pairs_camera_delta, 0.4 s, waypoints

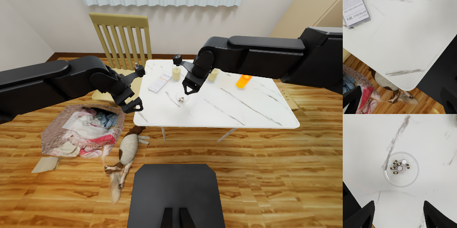R 81 -112 467, -20 39 90, 49 -75 44, 59. L -146 -56 434, 28 30 91, 57 71 -41, 99. Base. Camera 468, 0 -50 -87

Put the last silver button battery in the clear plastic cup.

R: position x=+4 y=+3 z=+1 grip=-1 | L: position x=+0 y=-1 z=+0 rotation rx=+0.5 ry=-0.2 rz=+0.0 grip=+1 | base forward=+0 left=+0 turn_left=+0.1
